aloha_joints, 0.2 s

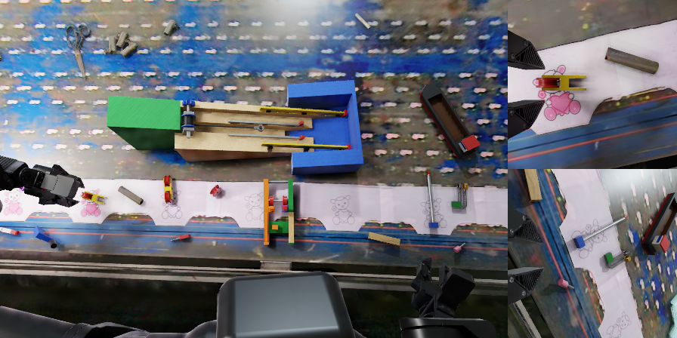R joints 12 -91 83 -136 -57 -49 -73, 149 -402 80, 56 -36 -75, -46 -89 9, 29. L joints 86 101 55 -62 3 -34 -55, 339 580 67, -3 -9 -100, -97 25 0, 37. Camera 153 -7 1102, 24 7 -97, 1 -100 -7
[1.504, 1.757, 0.962, -1.086, 0.057, -0.588, -0.966, 0.36, 0.208, -1.595, 1.457, -2.380, -0.989, -0.861, -1.282, 0.28]

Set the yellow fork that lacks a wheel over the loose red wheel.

[1.504, 1.757, 0.962, -1.086, 0.057, -0.588, -0.966, 0.37, 0.169, -1.452, 1.414, -2.269, -1.054, -1.020, -1.425, 0.28]
